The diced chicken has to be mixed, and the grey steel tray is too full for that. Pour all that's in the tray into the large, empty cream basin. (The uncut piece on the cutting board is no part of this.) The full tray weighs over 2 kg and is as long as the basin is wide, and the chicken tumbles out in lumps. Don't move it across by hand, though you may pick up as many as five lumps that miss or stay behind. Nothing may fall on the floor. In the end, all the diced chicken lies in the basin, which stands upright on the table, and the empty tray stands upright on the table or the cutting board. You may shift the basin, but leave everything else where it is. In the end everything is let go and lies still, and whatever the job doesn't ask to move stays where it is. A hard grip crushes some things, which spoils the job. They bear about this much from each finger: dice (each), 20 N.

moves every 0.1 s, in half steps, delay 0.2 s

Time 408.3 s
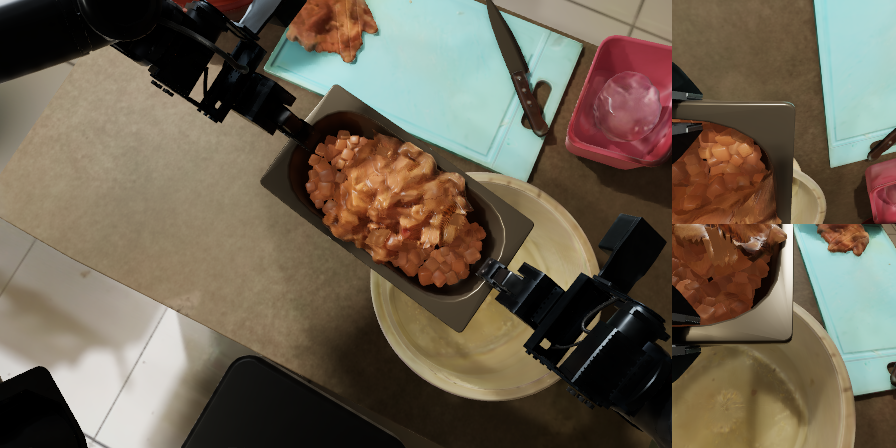C575 R550673277476584548574548453016e599636176 L492673325553584488563451440017e400605295

R563484479507510496490 L579486496505506493490
R563484479507510496490 L579486496505506493490
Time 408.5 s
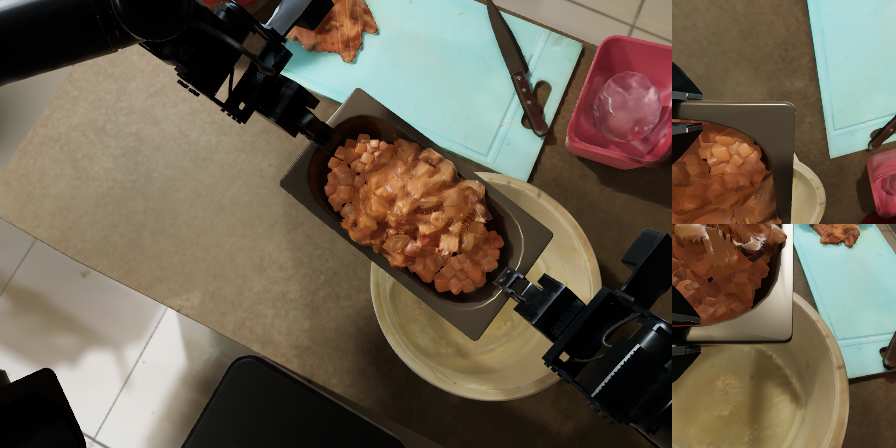C575 R556674275478584550573548451016e599635171 L499673324553584487561451438017e406605297

R564484481509510495490 L580486495507508492490
R564484481512510492490 L581484496508508489490
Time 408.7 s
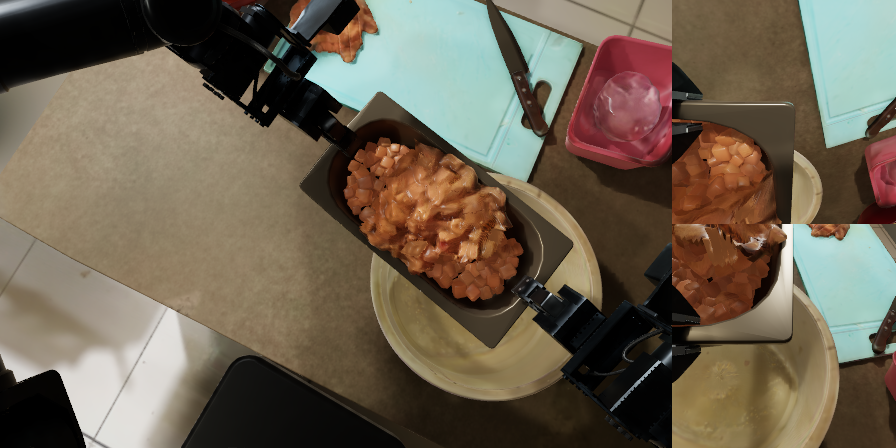C575 R562674272480584551572548449016e599633166 L506674322554583487559451436017e411604298

R561484482512508492490 L577484497508506489490
R556484482512508492490 L570486496508506489490
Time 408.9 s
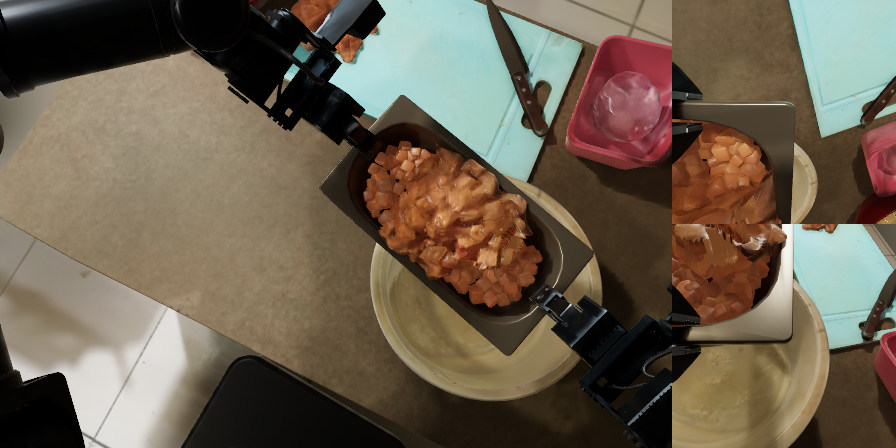C575 R568674269483583554571548449016e599630160 L513674322555582487556452432017e416605299

R544484489512506492490 L556484500508504489490
R535484493510506493490 L546484501506504490490
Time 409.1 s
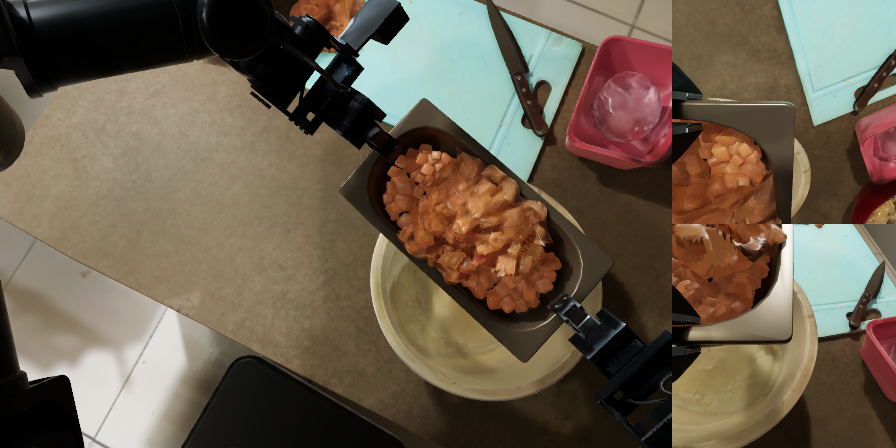C575 R573674267487582556571547448016e599627156 L520674321557581487553452430017e420605300

R526484498508504494490 L533484503507502492490
R522482500508504494490 L530482505505500493490
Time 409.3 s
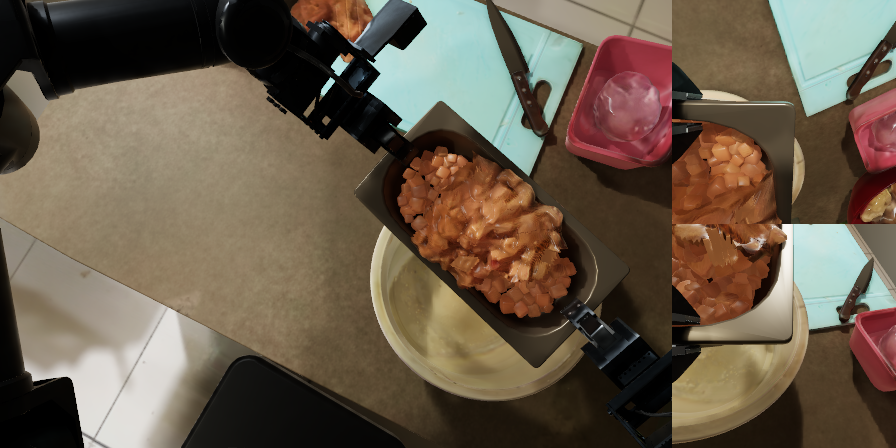C575 R576674266489581558571547448016e599626153 L524674320559580488551452428017e422605300

R521482501508504494490 L527482504505500493490e511490499
R521482501508502494490 L528482506507502492490
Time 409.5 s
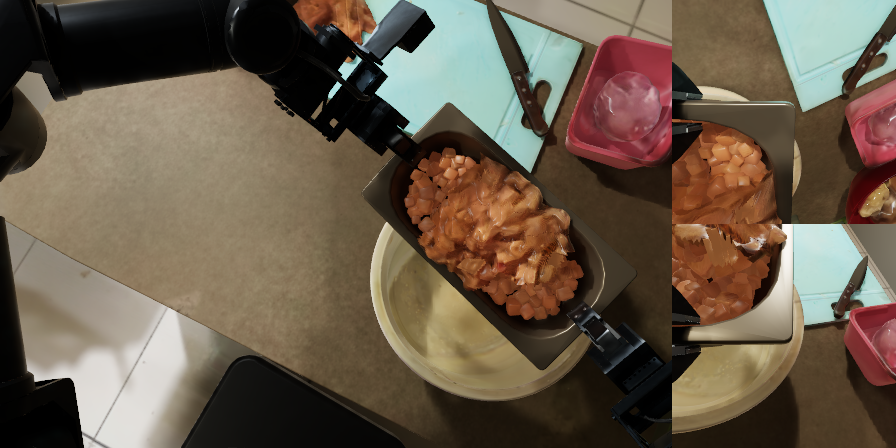C575 R577674265491580559572546448016e598624151 L526674320559580488550452428017e423606300

R519482502509502495490 L528482506507502492490
R519482502509502495490 L527480504507500492490
